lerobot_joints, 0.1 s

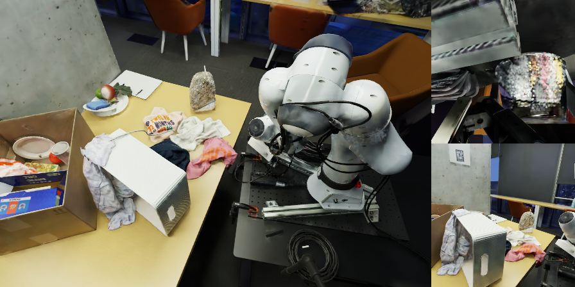R joints 39 39 -59 -163 -41 167 151, 185 -255 78, -40 -56 -73, 80 -60 2, 74. Camera 344 528 980, 13 -59 -79, -98 -22 0
{"j1.pos": 39.4, "j2.pos": 38.8, "j3.pos": -59.2, "j4.pos": -162.6, "j5.pos": -40.9, "j6.pos": 166.6, "j7.pos": 150.7, "grip.pos": 83}

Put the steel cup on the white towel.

{"j1.pos": 49.4, "j2.pos": 27.5, "j3.pos": -68.1, "j4.pos": -162.6, "j5.pos": -41.4, "j6.pos": 155.5, "j7.pos": 141.8, "grip.pos": 37}
